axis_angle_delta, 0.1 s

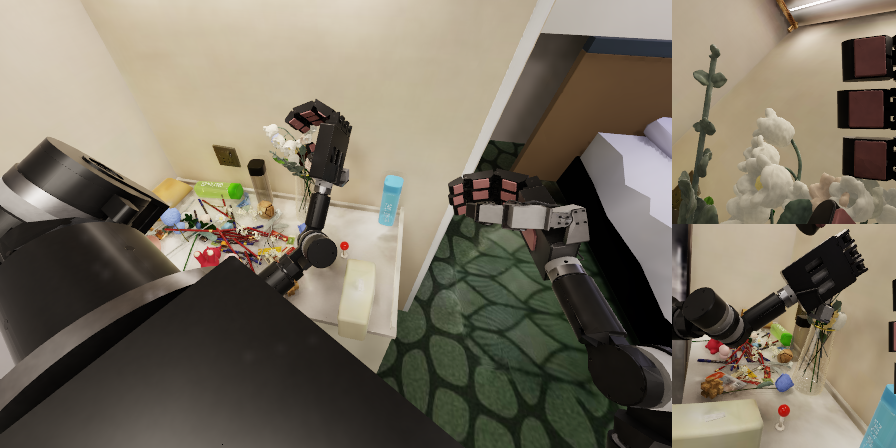R 545 75 414, 10 83 54, 54 41 -73, 83, tips -31 89 164, -3 175 199, -8 199 174, -6 219 146. L 585 538 377, 80 55 -25, 1 -44 -90, 36, tips -20 -100 154, -32 -136 153, -38 -155 128, -37 -172 100. Base. Head 39 49. Camera 99 40 787, 51 41 -75, 63 -78 0

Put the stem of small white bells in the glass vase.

right position: 0.0 0.0 0.0; rotation: 0.83 0.52 0.19 0.1; gripper: 8.2; thumb: -0.1 0.0 0.0; index: 0.0 0.0 0.0; middle: 0.0 0.0 0.0; ring: 0.0 0.0 0.0
left position: -0.1 0.0 -0.7; rotation: -0.94 0.11 -0.33 2.9; gripper: 3.5; thumb: 0.1 0.0 0.0; index: 0.0 0.0 0.0; middle: 0.0 0.0 0.0
base: 0.0 0.0 0.0
head: -0.1 -0.1
